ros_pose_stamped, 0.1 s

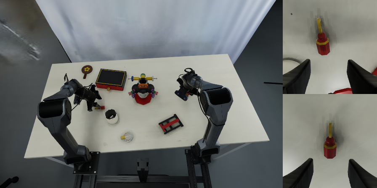R 380 -312 66, 23 -25 -94, 75 67 1, 46. L 327 252 72, 4 -34 -94, 100 -5 6, 47. Camera -161 4 934, 53 -2 -85, -5 -100 -1
right_pose: {position: {x: 0.3800, y: -0.3124, z: 0.0659}, orientation: {x: 0.403, y: 0.899, z: -0.067, w: 0.159}}
right_gripper: {position: 0.0456}
left_pose: {position: {x: 0.3272, y: 0.2517, z: 0.0715}, orientation: {x: 0.716, y: 0.676, z: -0.101, w: 0.140}}
left_gripper: {position: 0.0472}

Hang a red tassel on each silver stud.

right_pose: {position: {x: 0.3799, y: -0.3124, z: 0.0658}, orientation: {x: 0.403, y: 0.899, z: -0.068, w: 0.159}}
right_gripper: {position: 0.0457}
left_pose: {position: {x: 0.3194, y: 0.2554, z: 0.0657}, orientation: {x: 0.681, y: 0.712, z: -0.116, w: 0.131}}
left_gripper: {position: 0.0475}
